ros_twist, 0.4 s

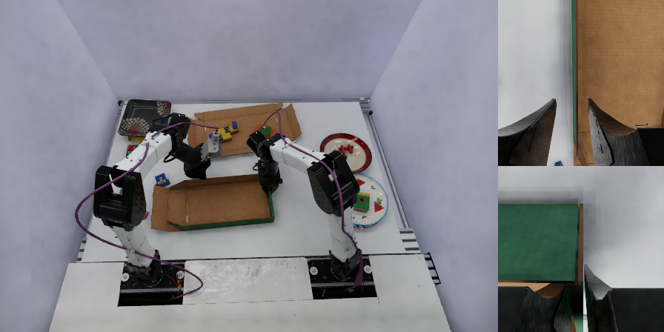R 282 -86 27, -1 1 -100, 7 -100 -1, 8. L 331 145 95, -2 -62 -79, -99 -8 9, 34. Camera -158 4 953, 51 -2 -86, -3 -100 1

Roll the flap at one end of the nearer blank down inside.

right_twist: {linear: {x: -0.001, y: 0.004, z: 0.001}, angular: {x: 0.00, y: 0.00, z: 0.00}}
right_gripper: {position: 0.000}
left_twist: {linear: {x: 0.000, y: 0.000, z: 0.000}, angular: {x: 0.00, y: 0.00, z: 0.00}}
left_gripper: {position: 0.034}
